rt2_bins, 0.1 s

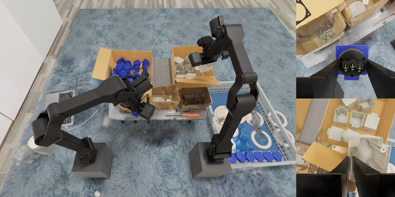R 395 -259 243, 33 11 -94, 31 -95 0, 3. L 170 67 185, 29 -18 -94, -52 -86 0, 38. Camera -197 15 822, 55 0 -84, 0 -100 0

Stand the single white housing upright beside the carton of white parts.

0 125 131 129 128 128 133 255 127 131 130 127 126 124 164
